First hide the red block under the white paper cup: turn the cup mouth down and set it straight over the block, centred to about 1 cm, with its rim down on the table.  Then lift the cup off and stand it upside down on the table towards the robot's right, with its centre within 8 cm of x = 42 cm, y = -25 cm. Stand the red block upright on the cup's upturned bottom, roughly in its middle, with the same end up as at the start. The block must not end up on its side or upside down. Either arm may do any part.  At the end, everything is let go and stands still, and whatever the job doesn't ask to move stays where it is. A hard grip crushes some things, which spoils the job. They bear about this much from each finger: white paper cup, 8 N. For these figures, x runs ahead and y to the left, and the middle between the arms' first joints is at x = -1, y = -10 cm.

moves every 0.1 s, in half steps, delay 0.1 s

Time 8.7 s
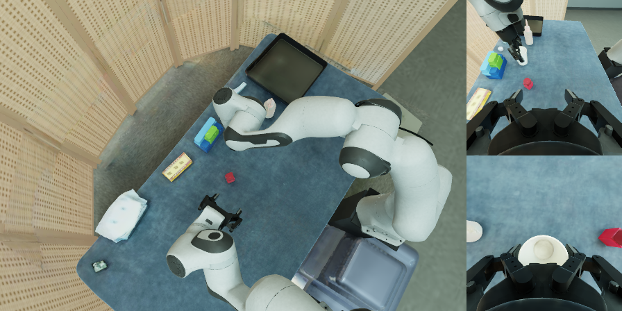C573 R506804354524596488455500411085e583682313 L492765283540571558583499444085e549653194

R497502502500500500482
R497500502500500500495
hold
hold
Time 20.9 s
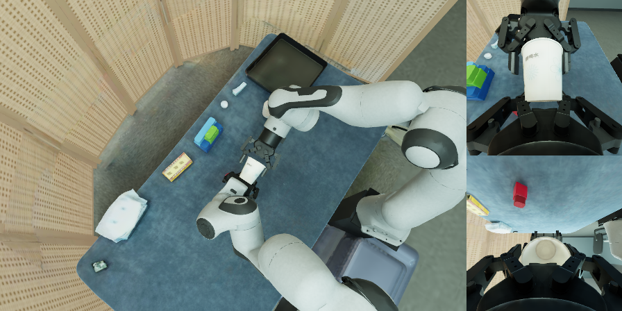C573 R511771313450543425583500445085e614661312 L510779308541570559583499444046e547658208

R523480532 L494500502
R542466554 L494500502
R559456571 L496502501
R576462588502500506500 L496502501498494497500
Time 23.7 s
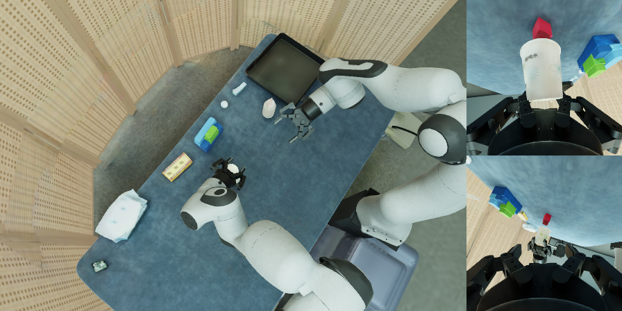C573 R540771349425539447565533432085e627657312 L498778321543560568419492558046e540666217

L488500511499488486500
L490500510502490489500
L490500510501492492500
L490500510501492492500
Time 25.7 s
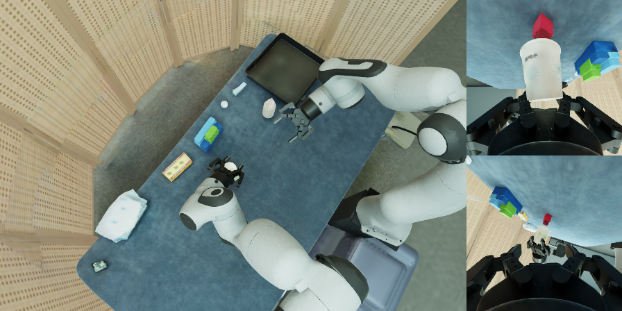C573 R540771349425539447565533432085e627657313 L496778323542556571414498551046e539667218

L496506501502502506500
L496506501504502505500
L496506501502502506500
L496506501
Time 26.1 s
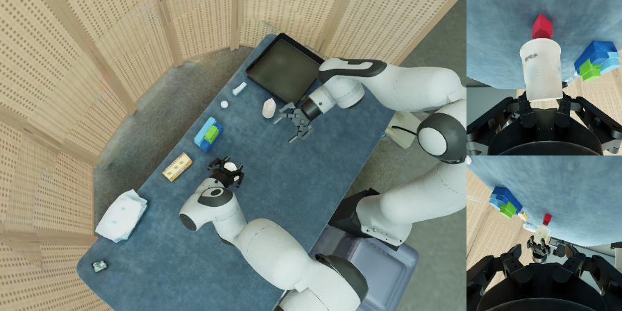C573 R540771349425539447565533432085e627657313 L496778323541556572414497552046e538667218

L497504500
L497504500
hold
hold
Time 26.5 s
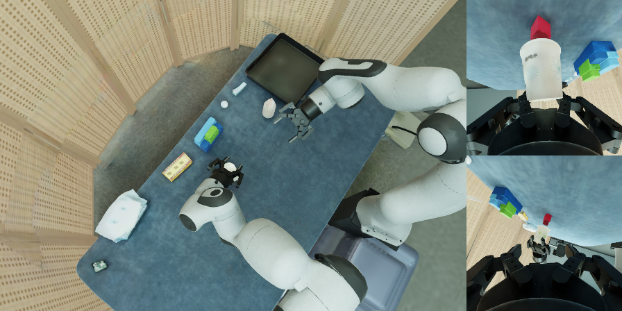C573 R540771349425539447565533432085e627657313 L495779323541556572415496552046e538668219

hold
hold
hold
hold
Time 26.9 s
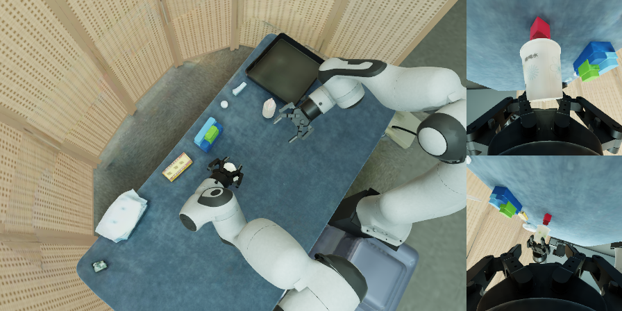C573 R540771349425539447565533432085e627657313 L495779323541557572415495552046e538668219

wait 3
L498504501
L498510501
L498522504
L496534505
L496544508
L496550508
L494552509
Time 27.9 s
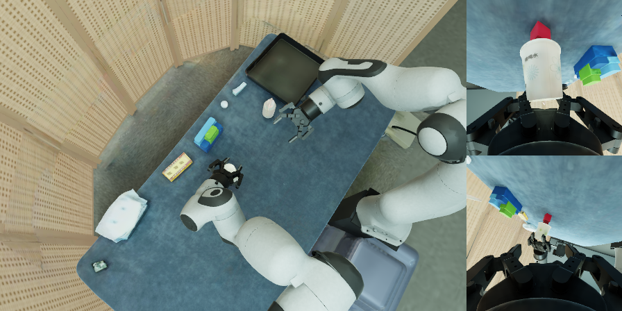C573 R540771349425539447565533432085e627657313 L495784323541557572415496552046e536670221

L494552509
L494548509
L496546508
L496542508
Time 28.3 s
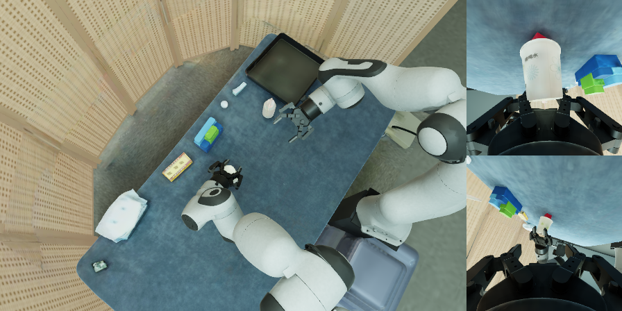C573 R540771349425539447565533432085e627657313 L495791324541557571415496552046e534674224

L496540505
L498530501
L500520497
L501508494
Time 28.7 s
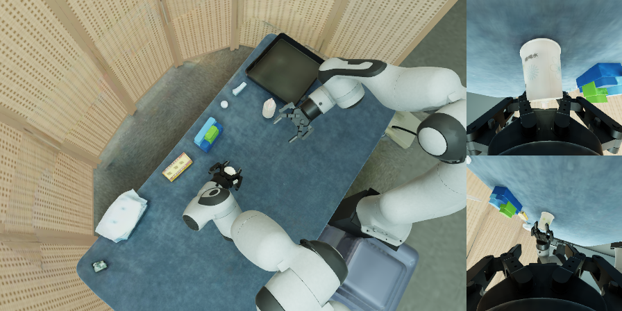C573 R540771349425539447565533432085e627657313 L495797324541557572415496552046e532677226

L500504493
L500504493
L503504493
L503504493
L503504493
L503504493
L503504493
L503504493
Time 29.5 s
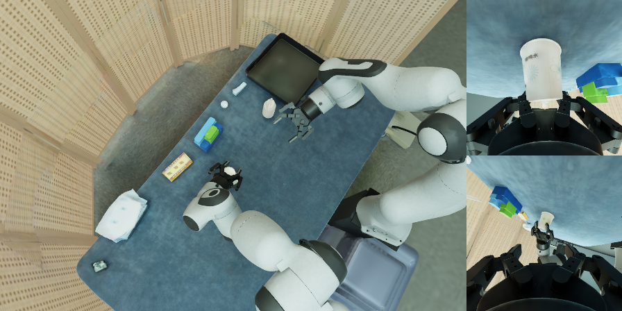C573 R540771349425539447565533432085e627657313 L495797324541556572415495552046e532677226

L503504493
L503504493500500500518
L503504493500500500518
L503504493500500500518
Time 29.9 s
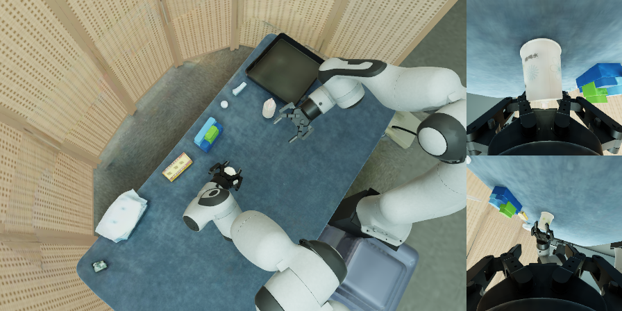C573 R540771349425539446566533432085e627657313 L495798324541557572415495552059e532677226

L502500496500500500505
L501494502
L501492504
L501492504
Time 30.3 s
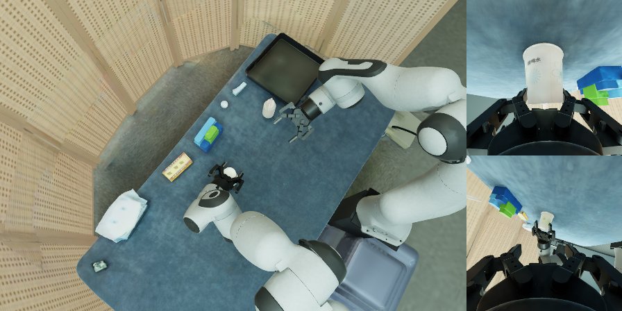C573 R540771349425539446566533432085e627657313 L495799323541557572415495552064e532677226

L501492504
L501492504
L500492503
L498492504
L500494503
L500494503
L500496500
hold
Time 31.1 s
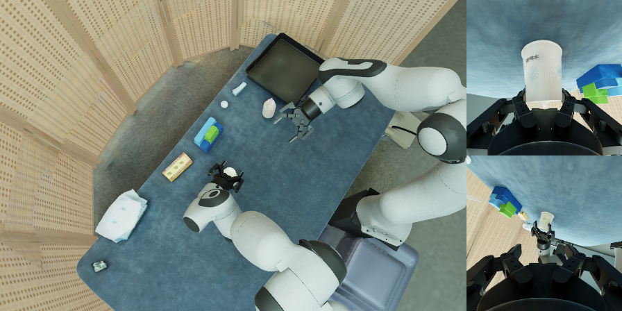C573 R540771349425539446566533432085e627657313 L495798323541556572415495552064e532677226

hold
hold
hold
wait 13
L502502499499500498482
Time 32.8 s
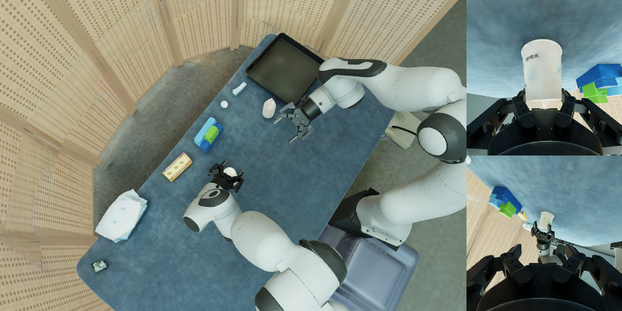C573 R540771349425539446566533432085e627657313 L495798323541556572415495552064e532677226

L502502499499500498482
L502500499500500500482
hold
L499500498
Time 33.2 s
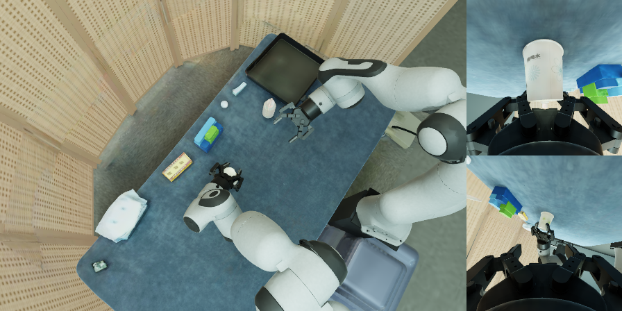C573 R540771349425539446566532432085e627657313 L495798323541556572415496552046e532677226

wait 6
L502494496
L503486493
L506466491
L506444488
L508420487
L508404487
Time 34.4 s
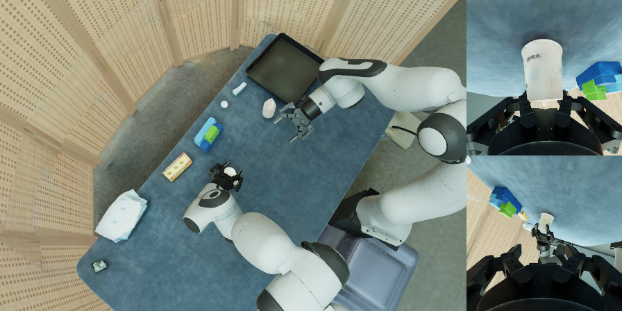C573 R540771349425539447566533432085e627657313 L495793323540556572415495552046e534674223

L509400489
L509404491
L519426491
L527446493498504497500
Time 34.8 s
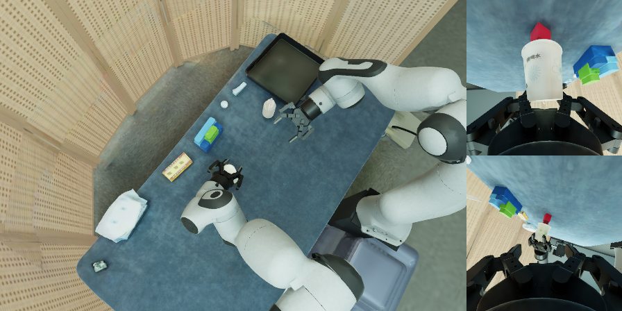C573 R540771349425539447566533432085e627657313 L495779322540556573414494551046e538667218

L562472494496506498500
L592488497495508496500
L627496509495512496500
L650496520495512496500
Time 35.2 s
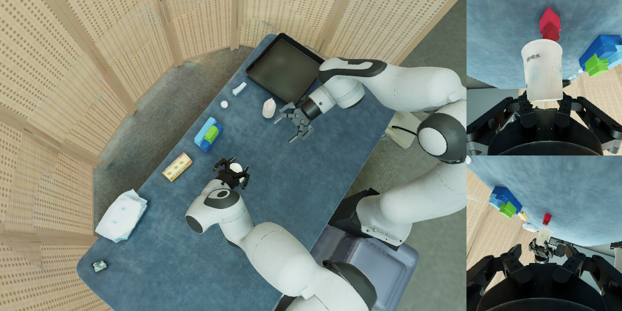C573 R540771349425539447566533432085e627657313 L503776322543556571416495554046e542664215

L663502520495510496500
L668508517496508495500
L645530509498506497500
L618548503499506498500
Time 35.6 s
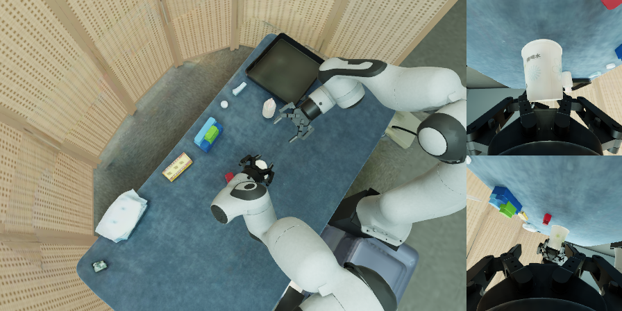C573 R540771349425539447566533432085e627657313 L532779325550557565421500561046e548662216

L572562500
L534572503
L506578508
L495580514
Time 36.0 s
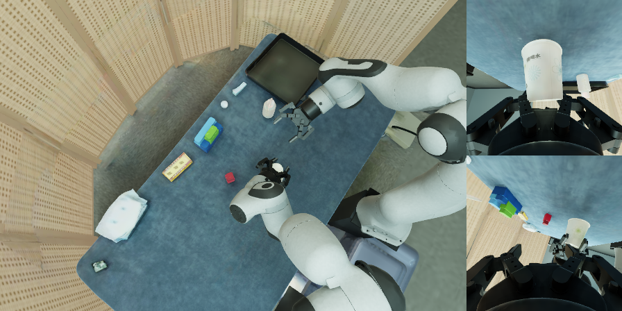C573 R540771349425539447566533432085e627657313 L542787323551558563422500563046e550663218

L493572517
L490562524
L488542528
L488526531
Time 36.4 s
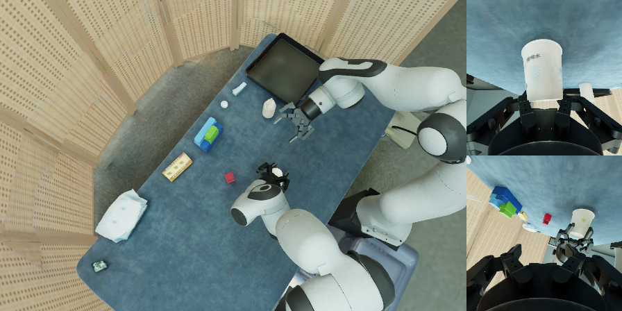C573 R540771349425539447566533432085e627657313 L543796321551559563422501563046e548666222

L488516531506498501500
L488508531506498501500
L488508528506498501500
L490508527
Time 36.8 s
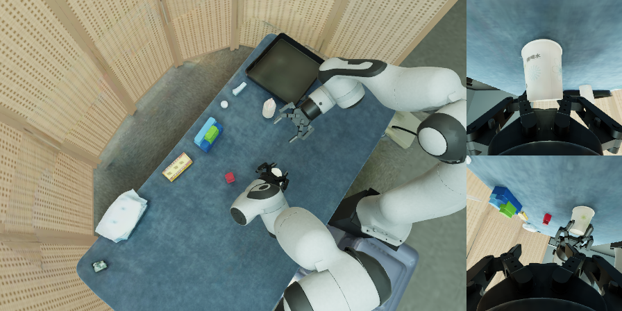C573 R540771349425539447566533432085e627657313 L542797322551559563422501563046e548667224

L490510524
L491510521
L495510516
L497506510
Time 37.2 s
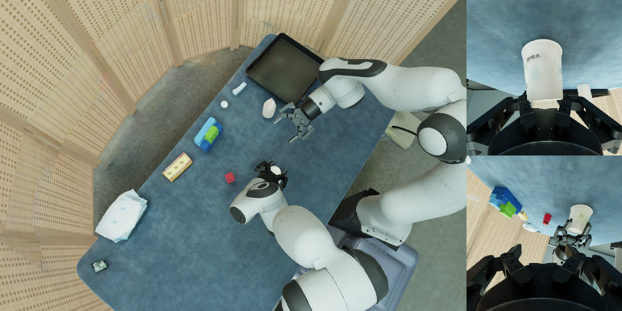C573 R540771349425539447566533432085e627657313 L541797324551558564422500562046e547668225

L497506502
L499506498
L500506497
L502506496
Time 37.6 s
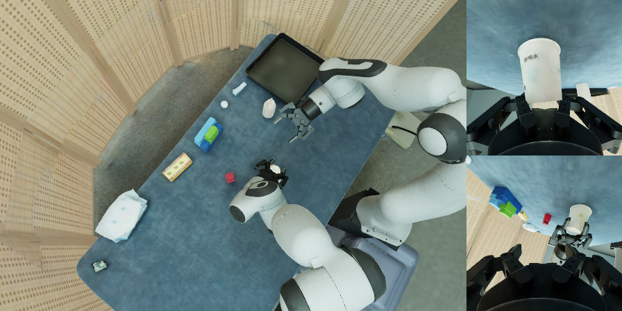C573 R540771349425539447566533432085e627657313 L541797326551557565422499562046e546669225

L501506494
R500500497500500500481 L501506494500500500539
R500500497500500500481 L502504496500500500539
R500500497500500500482 L501504494499500498539
L500496497499500498525
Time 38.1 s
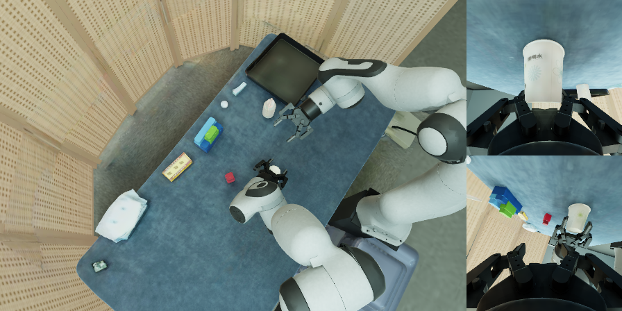C573 R540771349425539446566533432066e626657313 L541799325551558564422499562072e546670226

R493500493 L493478493500500500513
R483500487502500496500 L487462485
R462502471505504484500 L471440464
R439502457509506471500 L459420441
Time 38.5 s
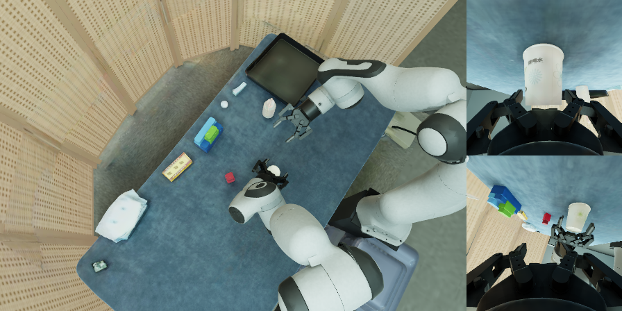C573 R538771348426540446567531432066e625657311 L539799325550557565421499561085e545669224

R416502442515514452500 L443408405
R402498430518518440500 L435402377
R399496422524524431500 L428410352498502494500
R404496422526526427500 L424422338497502492500
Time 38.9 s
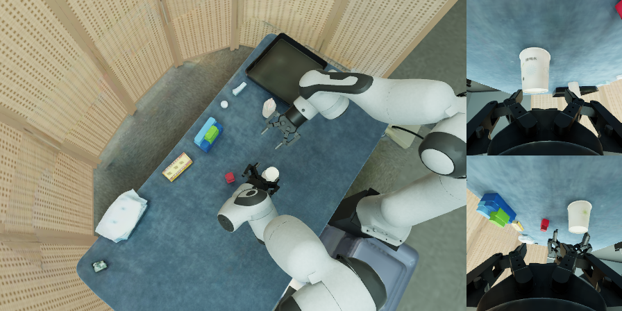C573 R524773339438563453569515429066e622654302 L526790314548558566421496562085e544664216

R416498432527526431500 L425432332497502492500
R439500457522522452500 L458448375497502492500
R439504470518522460500 L460450381497502492500
R453508490513518471500 L491462420495504494500
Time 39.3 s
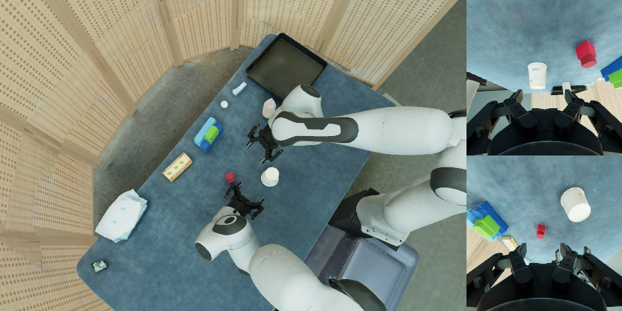C573 R514771327460586469564502423066e620652292 L511784294548557566421496561085e543659206

R443514487514520468500 L477460403495504494500
R439518487513518473500 L490464425495504494500
R423524472515520469500 L470456401497502492500
R424526474512518476500 L486460419498502494500
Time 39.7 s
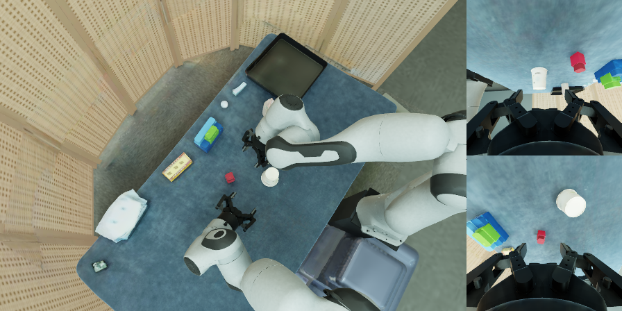C573 R510771324473594480557499418066e618653291 L505782286549558565421496562085e542658202

R414554466515520469500 L468454397498502494500
R430554479509516479500 L487460421498502494500
R422580470512520469500 L472456400498502494500
R428604476512518469500 L465454394498504494500
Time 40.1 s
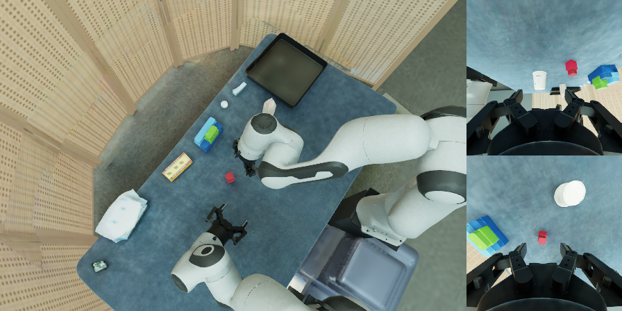C573 R502775319486599493548500413066e610656295 L497779275548558566421497561085e541657197

R428622476513518471500 L458452387498504494500
R440610482506512481500 L466456409
R455588493500506490500 L481462432
R470554507 L503470463499506496500
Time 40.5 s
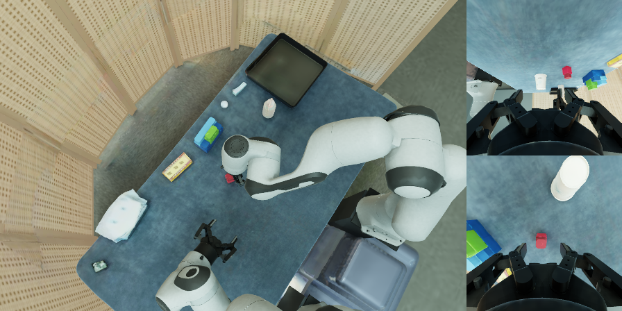C573 R495791313500600500541500409066e596664299 L487776260548558566420498560085e539656193

R478524514 L519476481498506497500
R482508513 L526480488498506497500
R484504505 L526480488498506497500
R487506502 L526480488498506497500
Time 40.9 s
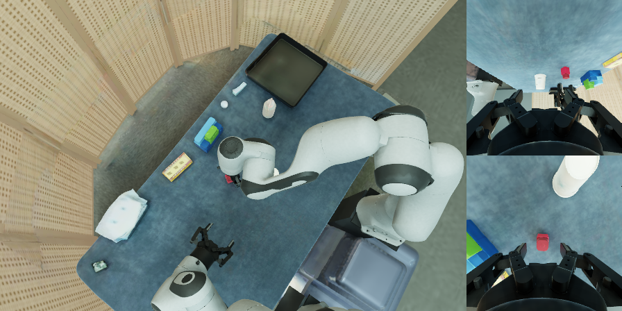C573 R494793315500600500540500408066e593667300 L486775259548557566420497560085e539656192

R488508501 L526480488498506497500
R490510500 L523482491498504497500
R490510500 L519484491
R492510499 L514490492
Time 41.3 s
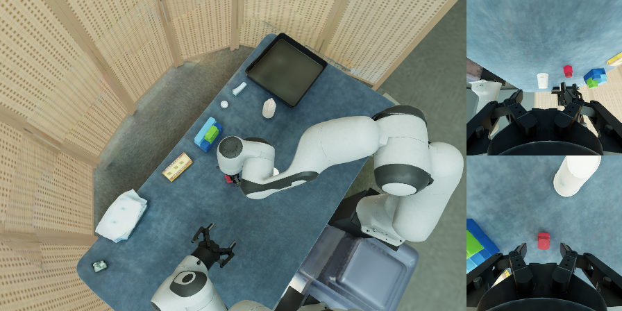C573 R493793315500600500540500408066e592667301 L488773258550558564422498563085e540655191

R494508499 L510496493
R498504497 L505500496
hold
R502496499 L498504501
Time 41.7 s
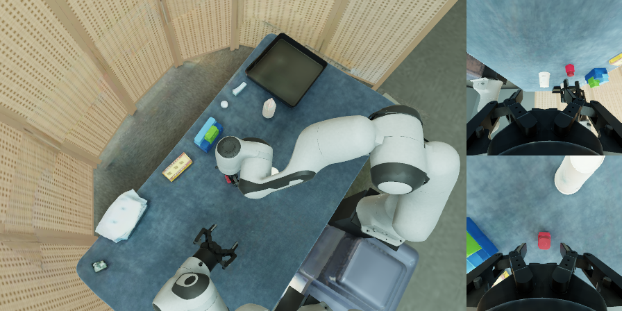C573 R492795315500600500540500409066e591669301 L489772257550557565422499562085e542655190

R503494500 L497504502
R503496500 L497504502
R504496502 L496504501
R504496502 L496504501
R504496502 L496504501
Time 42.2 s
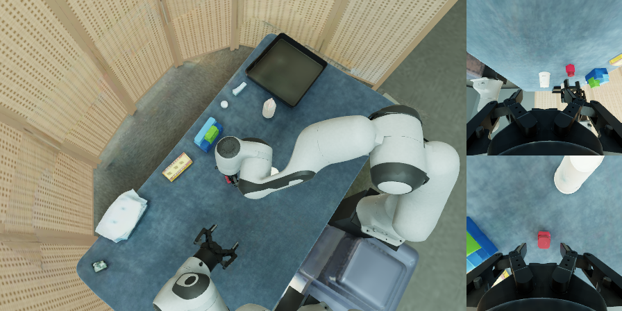C573 R492795315500600499540499409066e591669301 L490772257551557564422499562085e542655190

R503498500 L496504501
R504498499 L496504501
R503498498 L496504501
R503498498 L496504501
R504498499 L496504501
R503498500 L496504501
R503498500 L496504501
R499506498502502499500 L496504501
R496516498502506499500 L497502502
R493536497500506500500 L497502502
R490558497 L497502502
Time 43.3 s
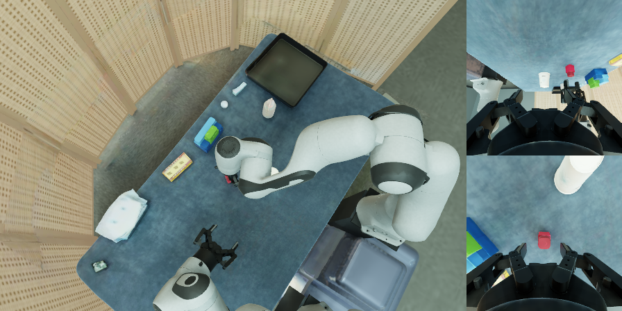C573 R492795315500600500540500408066e591669302 L489772257550558564421499562085e542655190

R486578498 L497502502
R483592500
R480586500
R478576501
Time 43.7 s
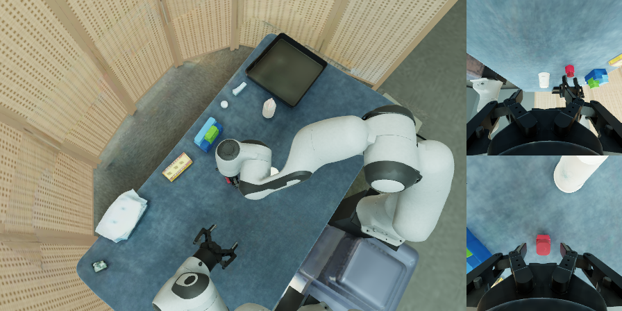C573 R493804315502600499539499408066e588672303 L489773257550558564422499562085e542655190

R483552500
R488532501
R487518502
R487512502
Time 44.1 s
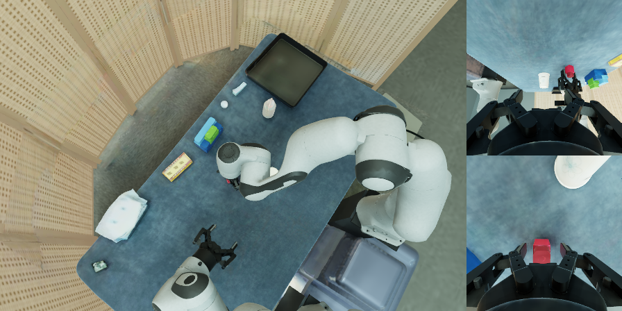C573 R493809314502600499539498408066e586675304 L489773257550558564422499562085e541655191

R487512502
R487512502
R487512502
R487512502
R490512500
R493512500
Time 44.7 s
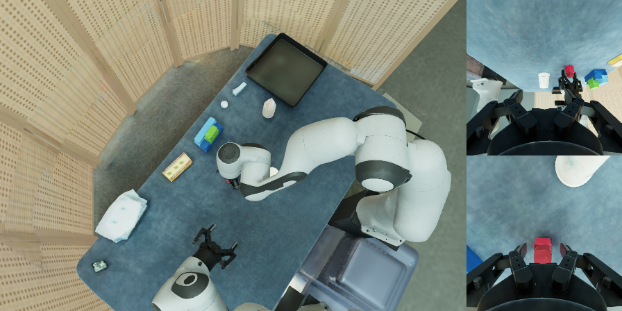C573 R493809315501600499539499408066e585675304 L489773257550558564422499562085e541655191

R494510499
R496506501
R497502502
R495498504
